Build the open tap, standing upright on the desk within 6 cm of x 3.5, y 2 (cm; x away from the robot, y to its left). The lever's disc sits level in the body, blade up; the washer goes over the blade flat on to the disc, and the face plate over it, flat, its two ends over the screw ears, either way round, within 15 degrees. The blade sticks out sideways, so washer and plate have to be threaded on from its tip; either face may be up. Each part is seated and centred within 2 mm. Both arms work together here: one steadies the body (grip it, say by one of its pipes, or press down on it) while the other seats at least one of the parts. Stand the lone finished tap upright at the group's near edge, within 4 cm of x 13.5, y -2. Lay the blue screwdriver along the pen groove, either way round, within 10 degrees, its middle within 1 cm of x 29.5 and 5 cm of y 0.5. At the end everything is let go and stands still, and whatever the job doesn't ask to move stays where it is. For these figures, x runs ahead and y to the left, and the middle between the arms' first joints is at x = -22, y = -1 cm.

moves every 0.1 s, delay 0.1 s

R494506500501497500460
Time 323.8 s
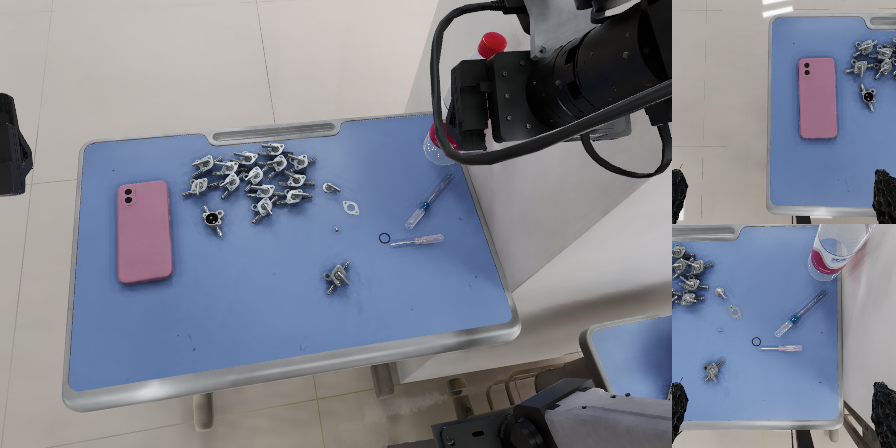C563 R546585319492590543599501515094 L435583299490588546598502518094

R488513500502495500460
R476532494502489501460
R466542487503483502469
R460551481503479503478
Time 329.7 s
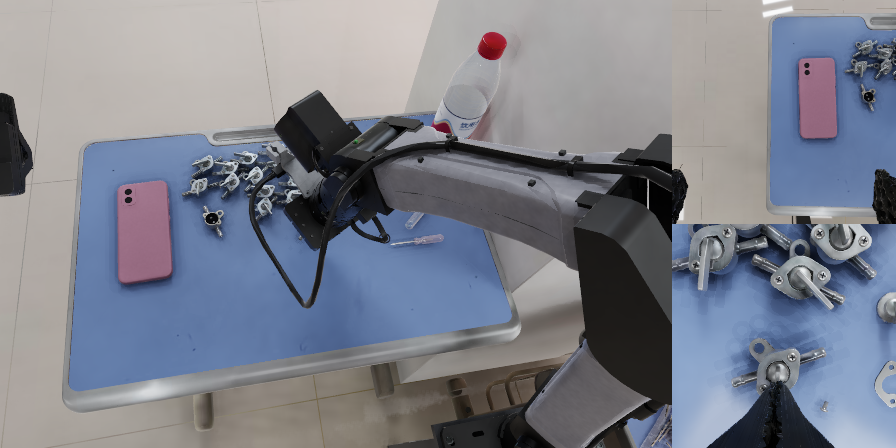C563 R505650324481596522576499565002 L435583299490588546598502518094

R496501511502502502499
R497499509
R499498508
R499498508
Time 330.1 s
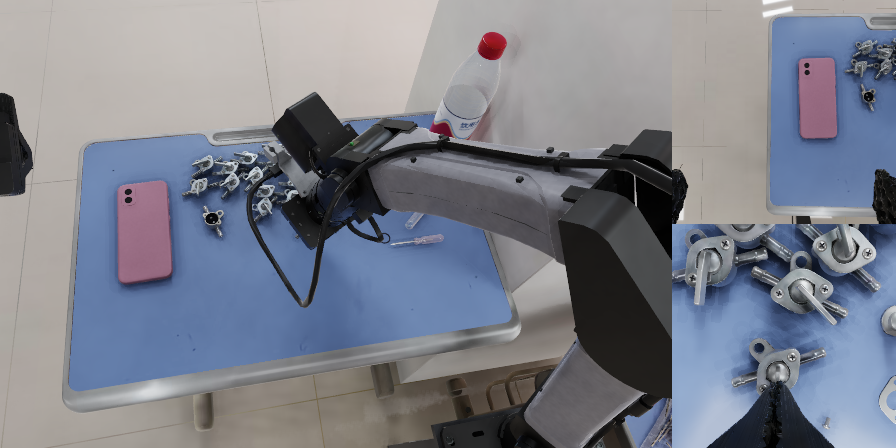C563 R504651325480595523576500565002 L435583299490588546598502518094

R499498507
R499498507
R499498507
R499498506
R499498504
R499498502
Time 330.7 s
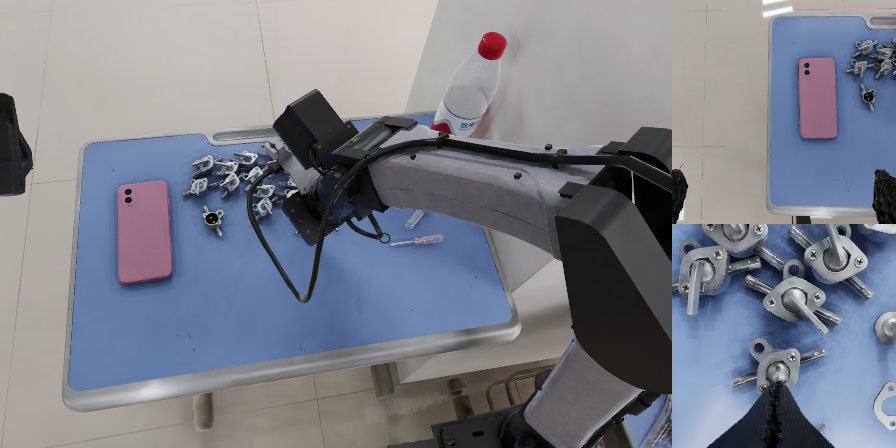C563 R504651326480595524576500565002 L435583299490588546598502518094

R499498501
R499498501
R499498501
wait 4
R501501500
R501502500
R501503500
R501504499
R501504499
R501505499
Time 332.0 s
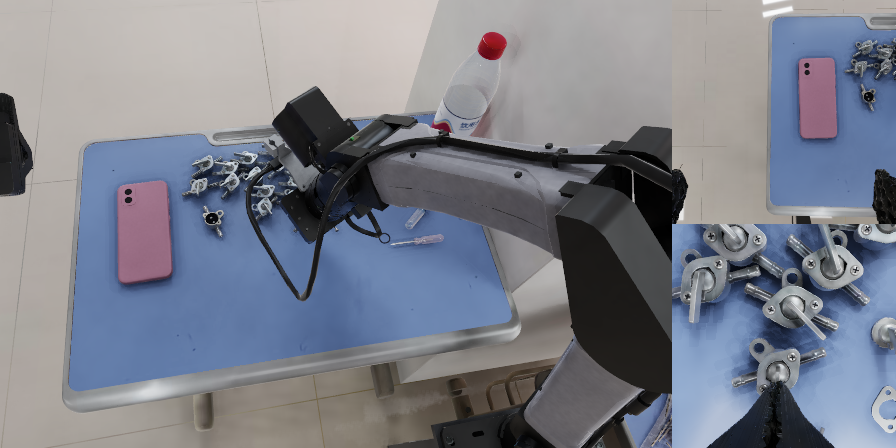C563 R503651327480595525577500564002 L435583299490588546598502518094

R501505499
R502505498
R502505498500500500521
R502504498500500500521
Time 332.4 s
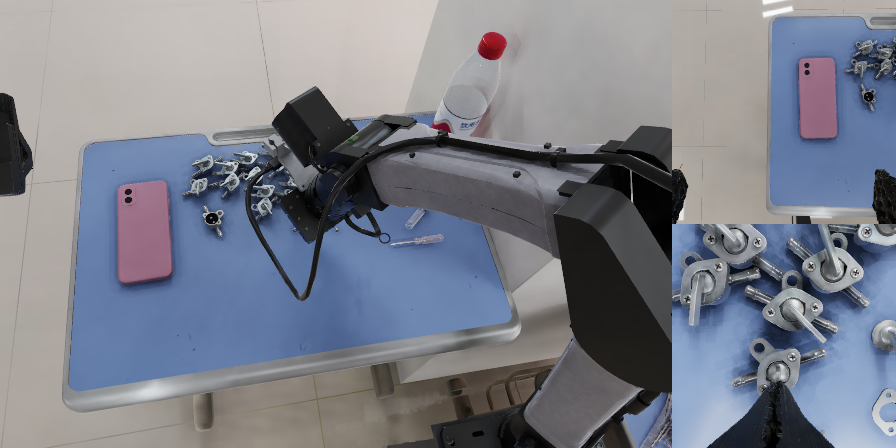C563 R503651327479595525577500564004 L435583299490588546598502518094

R502504498499500499515
R504505496
R504505496
R504505496
R504504496
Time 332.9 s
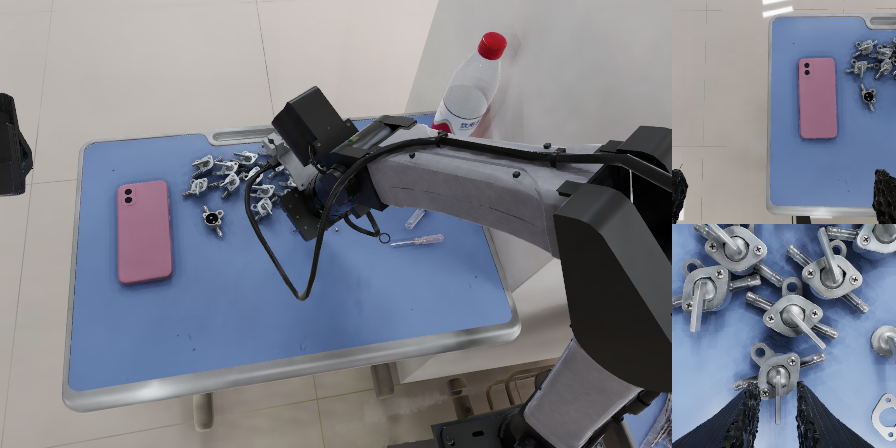C563 R503651327479594526577500564021 L435583299490588546598502518094

R503503497
R502502498
R502501498
R502501498
R502501498
R501501498
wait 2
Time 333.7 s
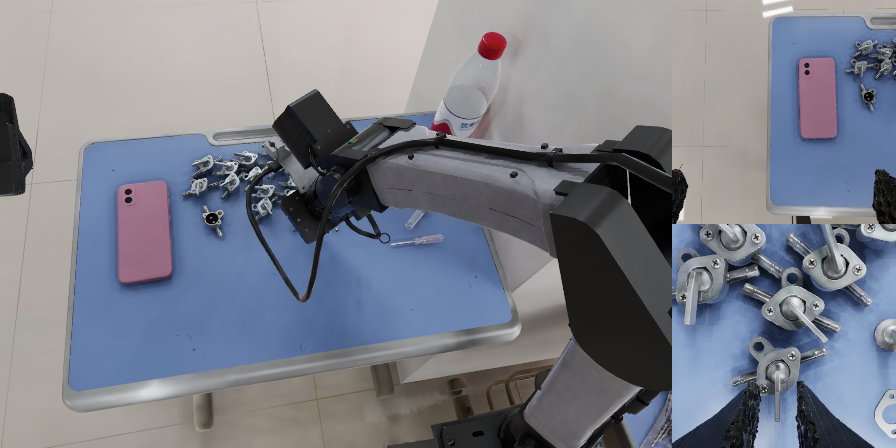C563 R503652327480595525577500564021 L435583299490588546598502518094

hold
hold
hold
R502493498499500499500
R505487496498501498500
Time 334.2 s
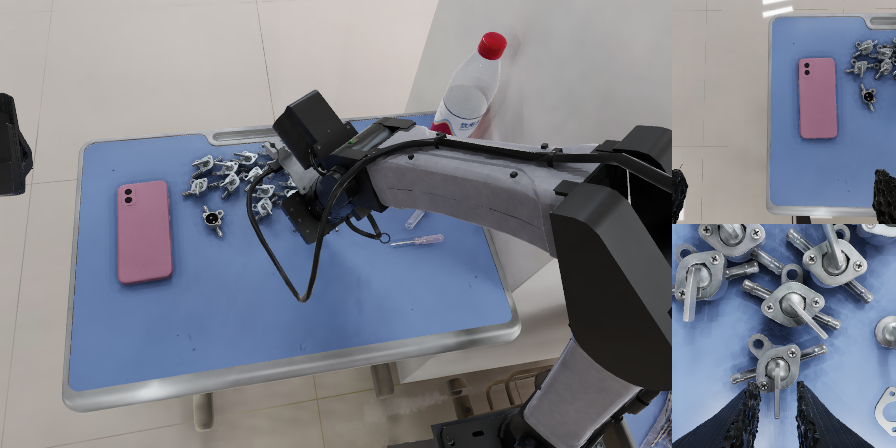C563 R504652326480595524577500564021 L435583299490588546598502518094

R506471499500507500500
R505453506504512503500
R513447513511529507506
R524448516518544510506
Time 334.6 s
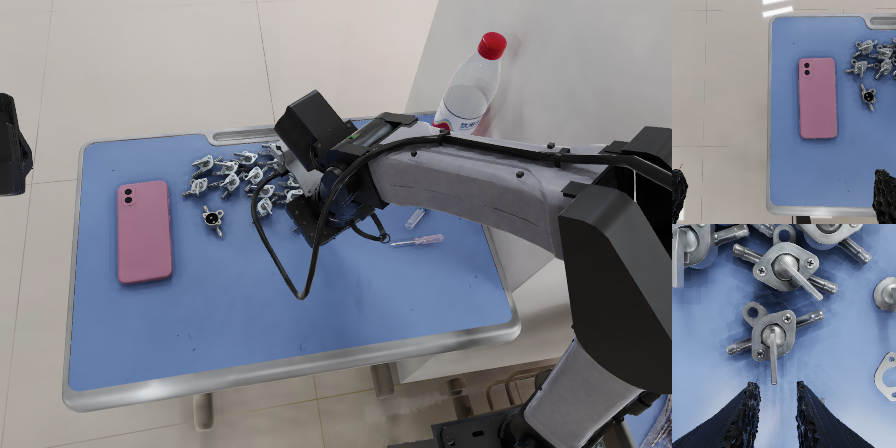C563 R507650324484597521581500559022 L435583299490588546598502518094

R541464511521557508500
R554482504521565506500
R557490504522569503500
R554489503525569502500
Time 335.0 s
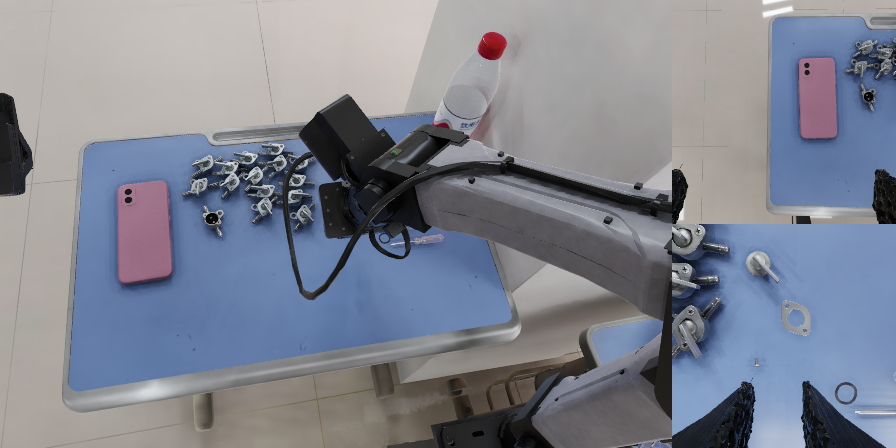C563 R521644324499592538599496511027 L435583299490588546598502518094

R547488505525563500500
R546491504523558498500
R537503506517543497500
R527515508512529496500
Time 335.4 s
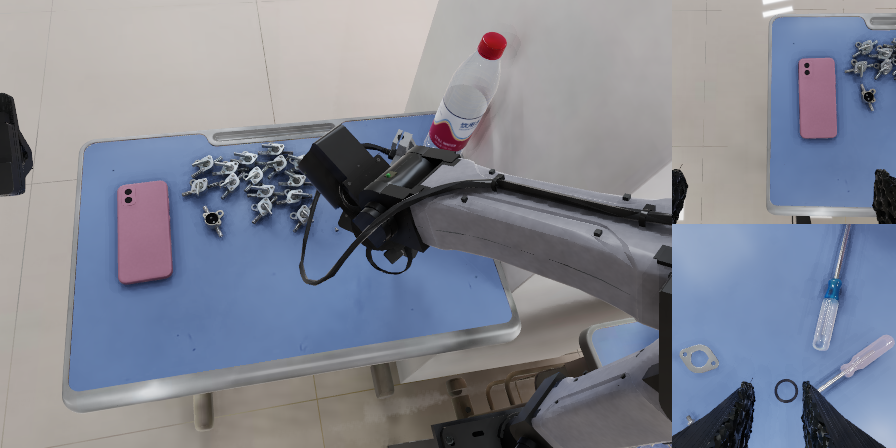C563 R533644324526584547588499452027 L435583299490588546598502518094

R518516510508516497500
R512515510506508497500
R510508509506504498500
R507502508505502498500
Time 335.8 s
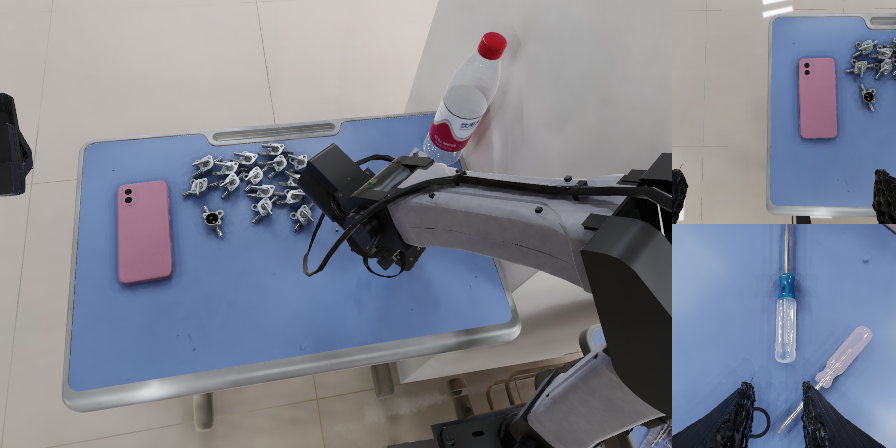C563 R538651324537582543579498438027 L435583299490588546598502518094

R505497508505501498500
R503495508505501498500
R503495507505501497500
R504495507505501497500
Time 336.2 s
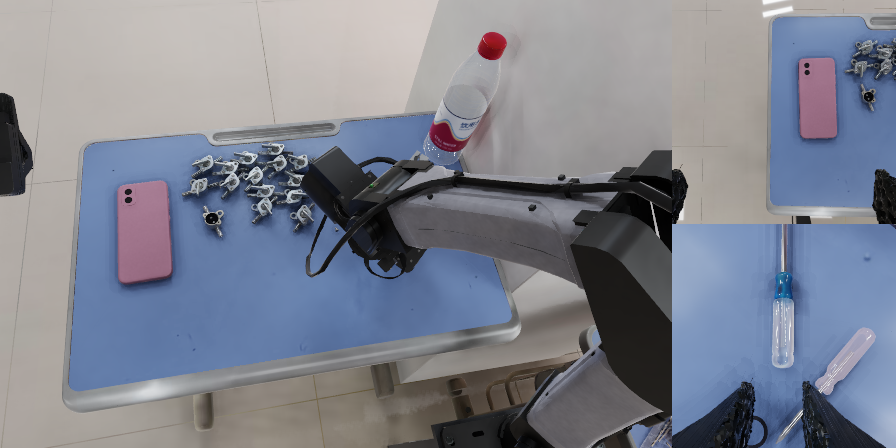C563 R539653324537582544578498438027 L435583299490588546598502518094

R504495507504501497500
R503495506504500498500
R502496504503500499500
R501497503
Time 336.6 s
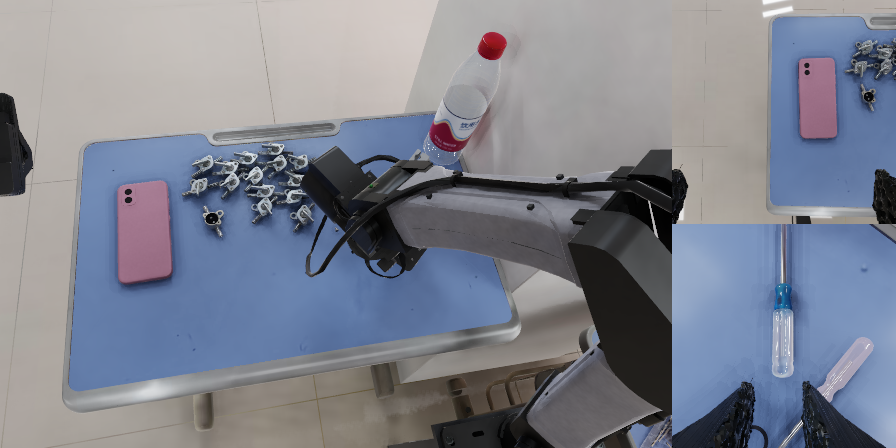C563 R539652325538580546578499437027 L435583299490588546598502518094

hold
hold
hold
hold
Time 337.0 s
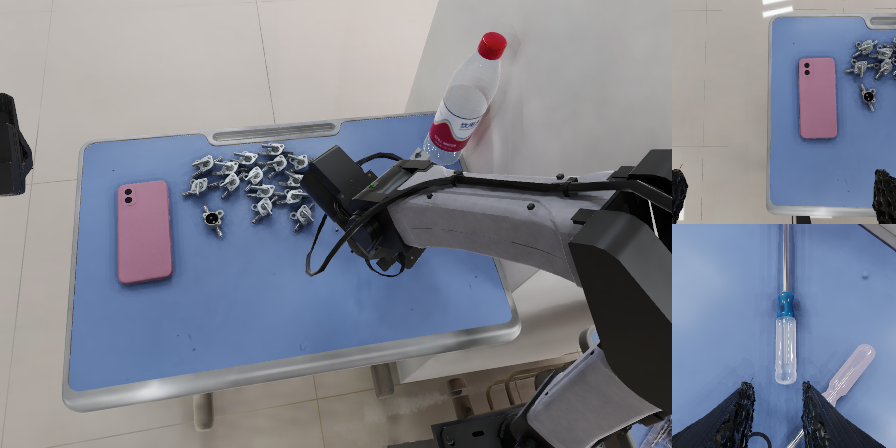C563 R540652326539579547578499437027 L435583299490588546598502518094

R500494499
R500487499
R504478503
R508470507
R511479512
R510492514500498500500
R507506510499497500500
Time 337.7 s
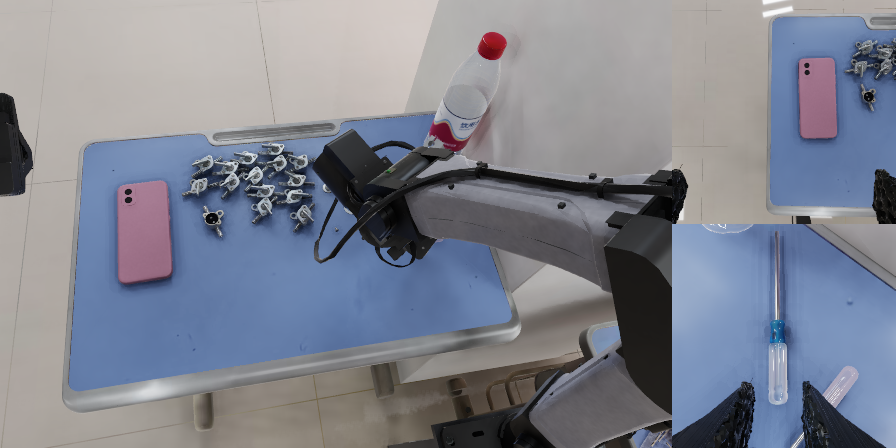C563 R543647328540579547576499435027 L435583299490588546598502518094

R502513508499496501500
R498513505499496501500
R496511504499497501500
R495508503
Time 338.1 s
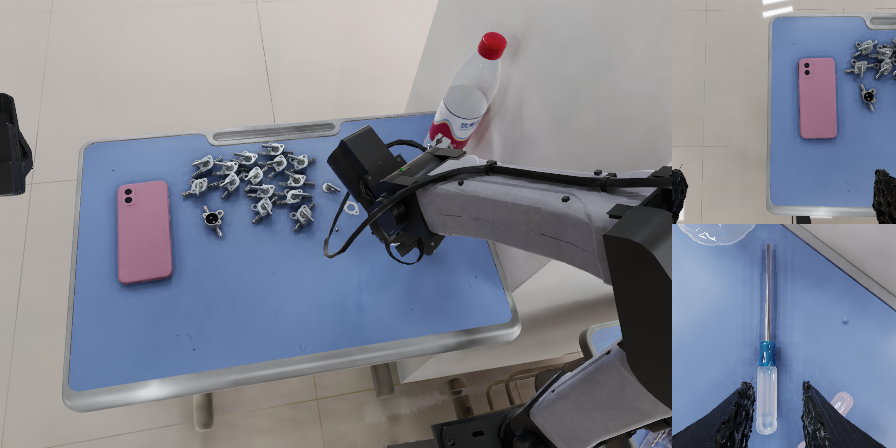C563 R546649330540579547577498436027 L435583299490588546598502518094

R495506501
R497505500
R497505499
R497505499
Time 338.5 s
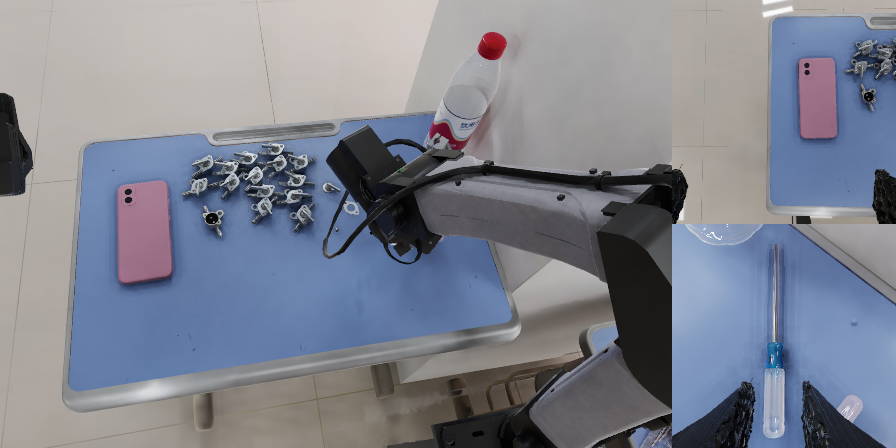C563 R546650331540578548578499437027 L435583299490588546598502518094

R497505499
R498504499
R498502499
R498501499
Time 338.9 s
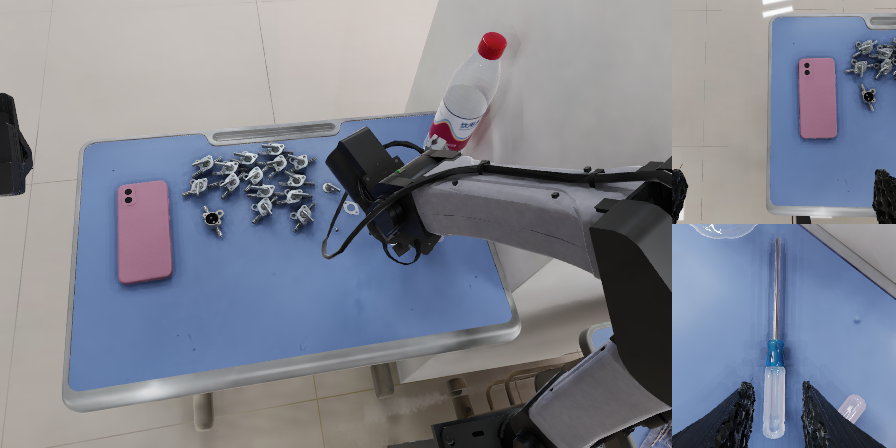C563 R545651330539579547578498438027 L435583299490588546598502518094

hold
hold
hold
hold
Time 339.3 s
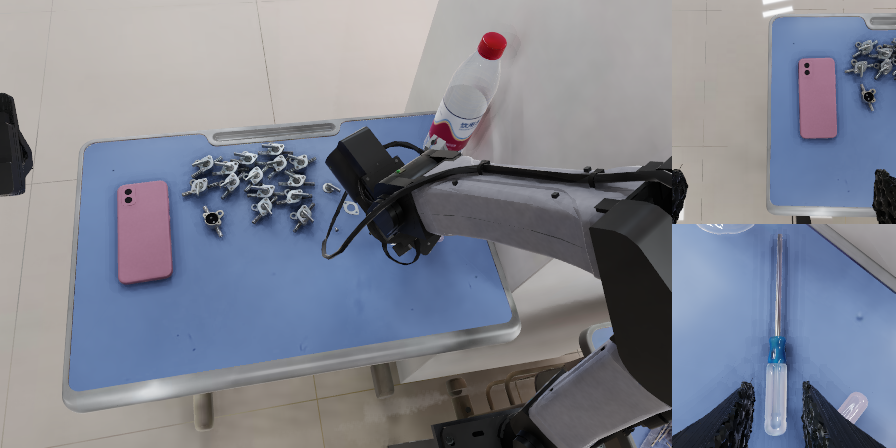C563 R545651330538579547578499438027 L435583299490588546598502518094

R500501500
R500502501
R501506502
R501509502
R502511503
R502511504
R501508504
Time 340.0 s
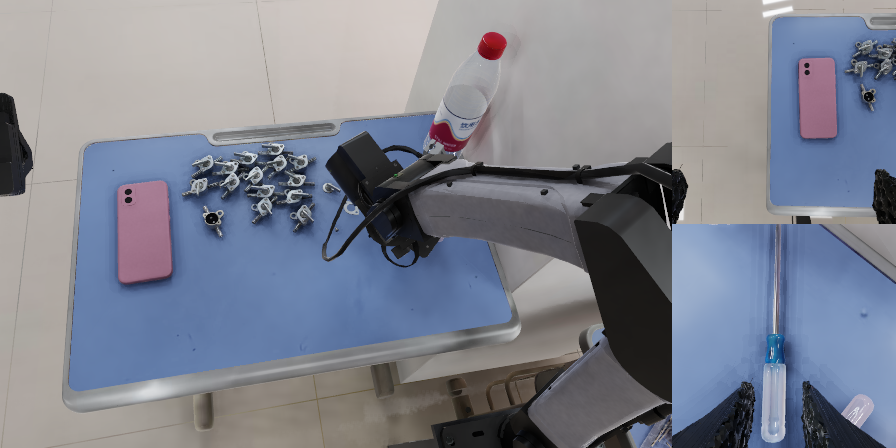C563 R545654330539580546578498438027 L435583299490588546598502518094

R500506504
R500503503
R500501503
hold
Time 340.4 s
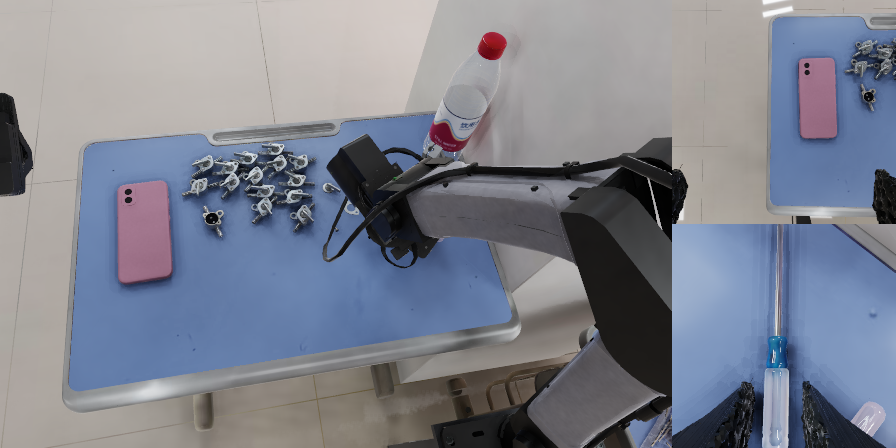C563 R545656331539580547578499438027 L435583299490588546598502518094

hold
R501501501
R501502501
R500503500
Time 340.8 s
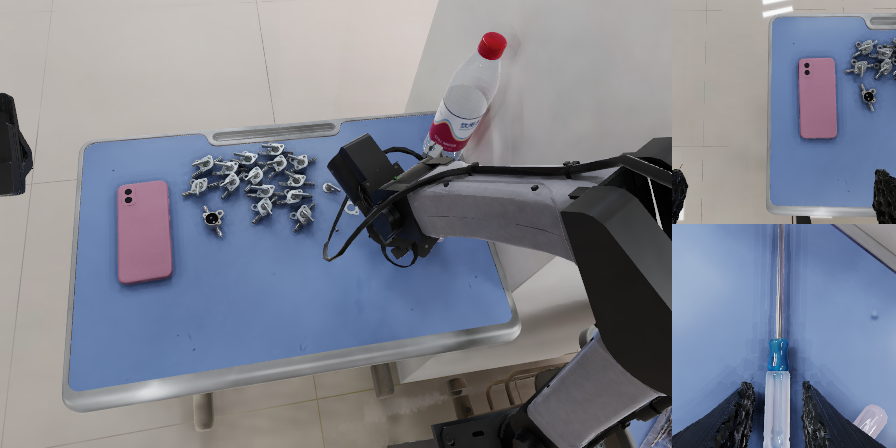C563 R546656331538579547578499438027 L435583299490588546598502518094

R500503500
R500503499
R501503499
R501503499
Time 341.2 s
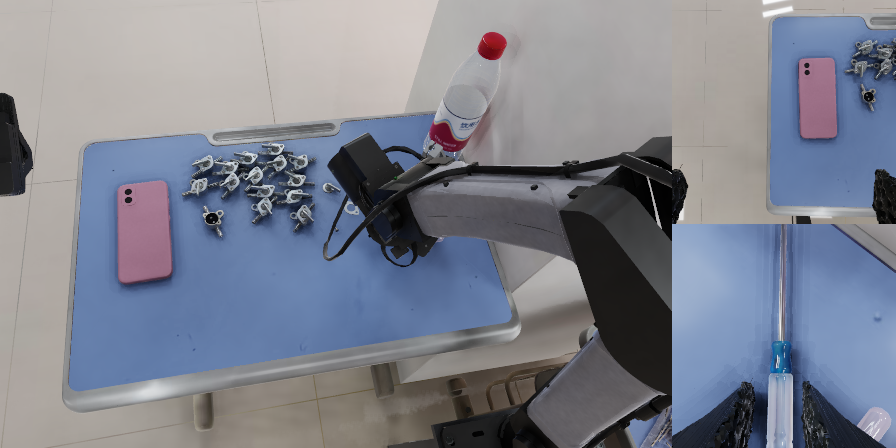C563 R545656332538579548578500438027 L435583299490588546598502518094

R501503498
R501503498
R501503498
R501503498
R501503498
R501503498499500500473
R501503498499500500473
R502503496498500499490
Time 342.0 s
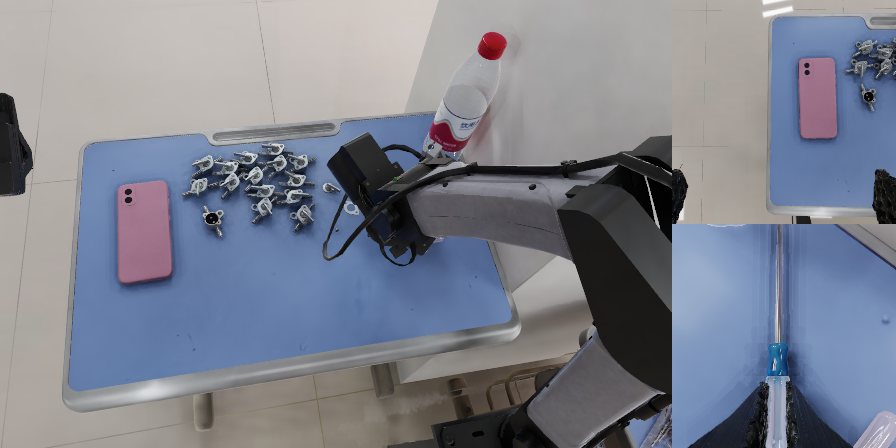C563 R545656333538579549578501438011 L435583299490588546598502518094

R502503496498500499490
R502503496498500499490
R504497493496500498490 L501503508505495500460
R506491490494500497490 L501506516510490500460
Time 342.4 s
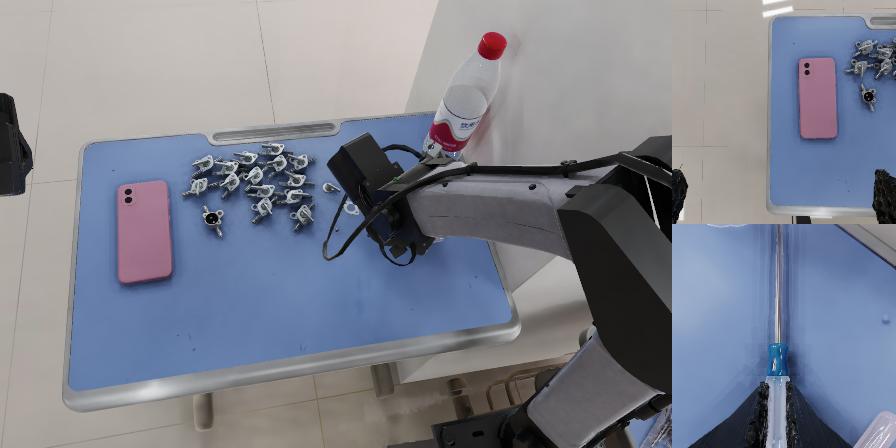C563 R545656333538579549578501438011 L435583299490588546598502518085

R503475492494498497490 L513521523517485501460
R500459493494496497490 L523528527523480503469
R478450506498485499490 L533536528527478505479
R456445520503475503490 L533535533530475505493
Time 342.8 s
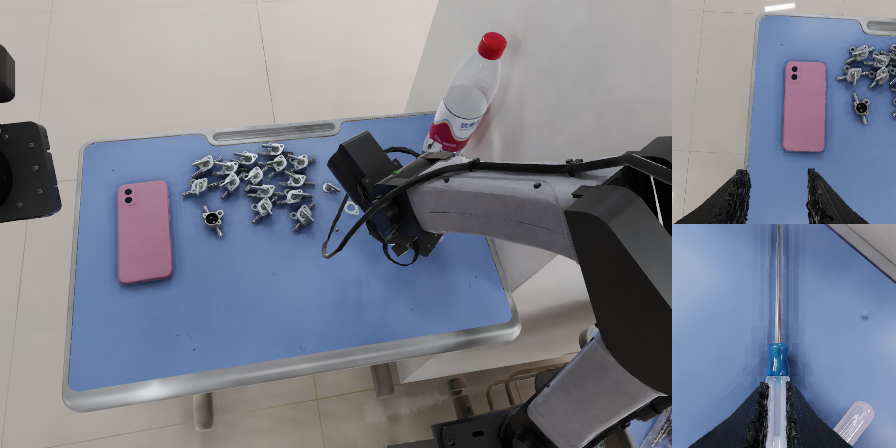C563 R546653331539581544580494440011 L443597303487585551597501524028

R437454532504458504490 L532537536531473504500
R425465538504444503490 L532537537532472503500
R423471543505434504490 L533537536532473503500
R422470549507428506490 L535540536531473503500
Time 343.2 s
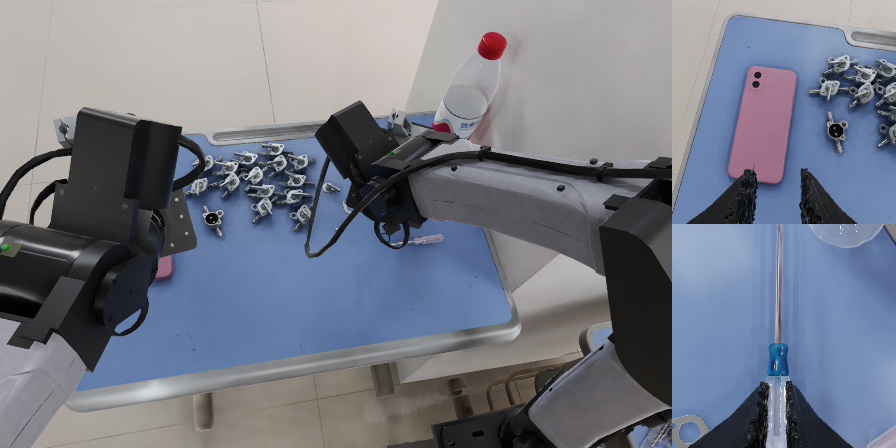C563 R533647337520583552596493473011 L460618309475575562594502535024

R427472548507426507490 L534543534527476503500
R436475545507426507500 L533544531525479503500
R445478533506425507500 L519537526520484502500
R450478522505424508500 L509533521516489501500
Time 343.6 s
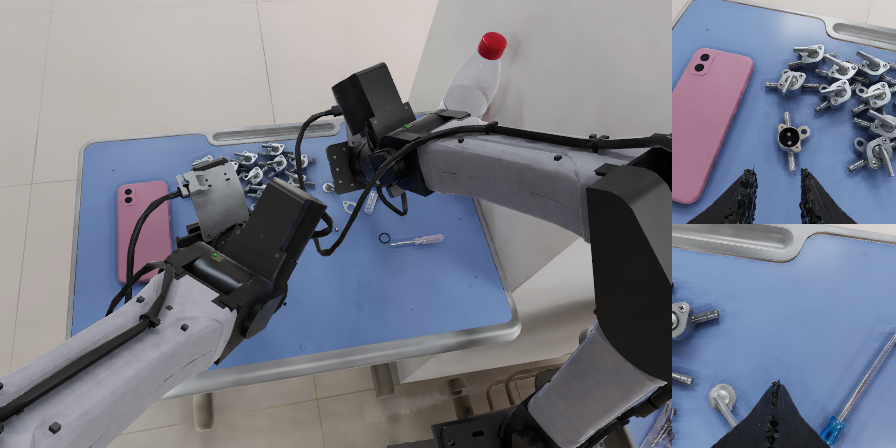C563 R518648348482586548593498538000 L474639316462564567588504547024

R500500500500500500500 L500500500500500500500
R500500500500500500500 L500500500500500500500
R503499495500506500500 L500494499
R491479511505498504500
